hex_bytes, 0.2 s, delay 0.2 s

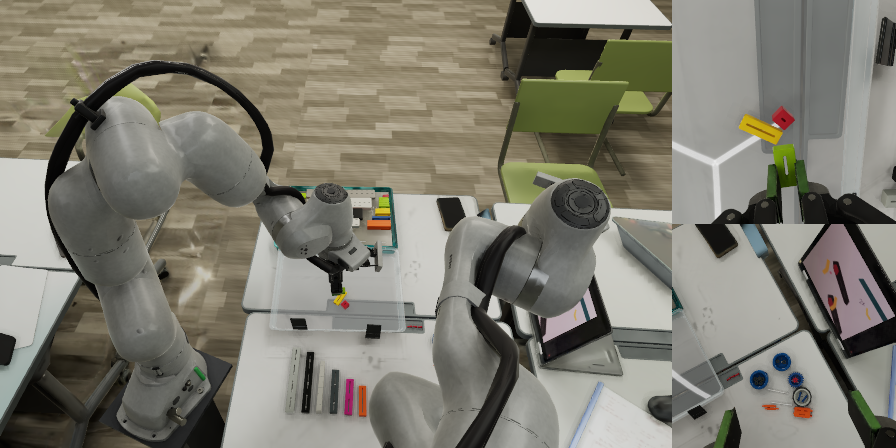R 355 714 566, 16 88 45, 92 2 -38, 87. L -1 1021 709, 3 100 0, 6 0 -100, 15. Camera 1109, 0 74 68, 100 0 0

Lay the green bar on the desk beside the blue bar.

8008008008008008000038CEA898068087E94F3FFA
